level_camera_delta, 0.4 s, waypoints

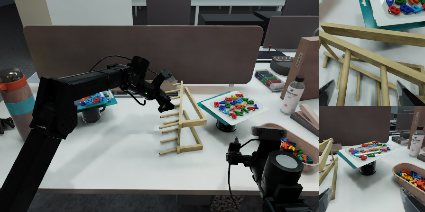R 267 426 461, 11 7 99, 99 3 -11, 88. L 40 447 710, 76 59 27, 34 0 -94, 79. Camera 581, 0 55 84, 100 0 0

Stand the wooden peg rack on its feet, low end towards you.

R500500500 L502504504499498501460
